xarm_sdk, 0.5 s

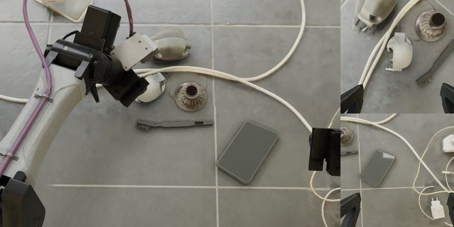R 269 -296 312, 46 -1 -89, 0 -100 1, 90. L 434 89 163, 28 -31 -91, -72 -70 1, 80. Camera 99 -16 949, 31 1 -95, 5 -100 0
right.set_servo_cartesian([268.7, -296.0, 312.1, 179.4, -27.6, 0.3])
right.set_gripper_position(850)
left.set_servo_cartesian([434.2, 88.5, 162.6, 179.3, -24.6, -45.5])
left.set_gripper_position(755)

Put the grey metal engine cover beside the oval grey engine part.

right.set_servo_cartesian([268.7, -296.0, 312.2, 179.4, -27.6, 0.3])
left.set_servo_cartesian([423.6, 95.0, 175.8, 179.5, -24.8, -44.6])
left.set_gripper_position(763)
